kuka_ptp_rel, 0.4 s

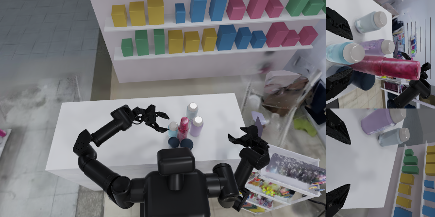R joints 6 -11 -45 -130 26 50 88, 382 -440 113, 75 33 -57, 40 -92 0, 95. L joints 104 128 101 -107 55 23 -47, 424 -13 176, -10 -85 -52, -99 11 1, 74. Camera -125 40 1302, 52 -1 -86, -6 -100 -2

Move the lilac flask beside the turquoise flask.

L: PTP_REL {A1 -2.44, A2 -3.07, A3 1.26, A4 -0.63, A5 1.58, A6 0.91, A7 -3.37}
L: GRIP(74.2)
